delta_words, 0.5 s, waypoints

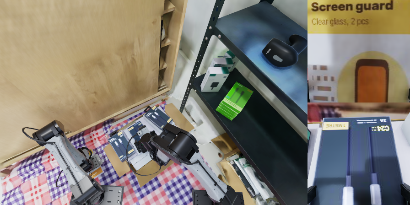R -47 975 315, -43 66 61, 82 0 57, 83. L -363 1120 190, -18 96 21, 82 3 56, 90. Camera 1226, 2 87 49, 100 -2 0

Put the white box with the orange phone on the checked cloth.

R away 1 tipaway 0 close 21 L left 9 down 45 away 13 tipaway 1 ccw 4 tipleft 1 close 22
